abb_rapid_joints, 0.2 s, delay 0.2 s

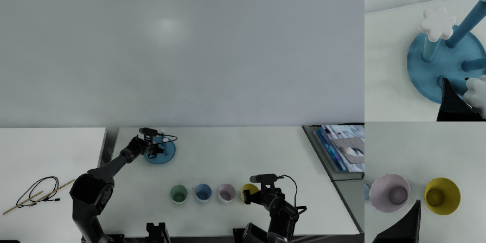R joints -32 36 -27 18 57 -41, 158 -332 159, 54 -5 -84, 0 -100 6, 95. L joints -25 102 -71 5 33 -13, 409 127 114, 46 -12 -88, -28 -96 -1, 24. Camera -100 -2 940, 64 -3 -77, -3 -100 1
T_ROB_R: MoveAbsJ [-31.7,35.9,-26.9,18.3,57.2,-40.7], vmax, fine, tool0;
T_ROB_R: g_MoveTo 95.4;
T_ROB_L: MoveAbsJ [-25.1,102.1,-70.8,4.8,33.3,-13.4], vmax, fine, tool0;
T_ROB_L: g_MoveTo 23.6;

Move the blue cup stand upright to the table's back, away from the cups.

T_ROB_R: g_MoveTo 96.1;
T_ROB_L: MoveAbsJ [-16.2,97.5,-64.3,3.6,30.1,-11.9], vmax, fine, tool0;
T_ROB_L: g_MoveTo 13.2;
